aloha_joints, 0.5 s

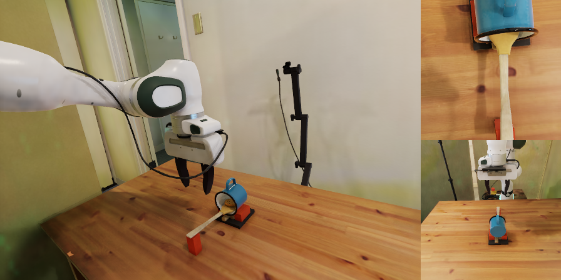R joints -14 -6 -1 -111 -1 105 37, 506 -138 198, -5 1 -100, -11 -99 0, 78. Camera 90 -547 506, 75 60 -29, 59 -80 -13
[-0.250, -0.106, -0.010, -1.945, -0.026, 1.825, 0.646, 0.98]

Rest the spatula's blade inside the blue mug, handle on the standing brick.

done
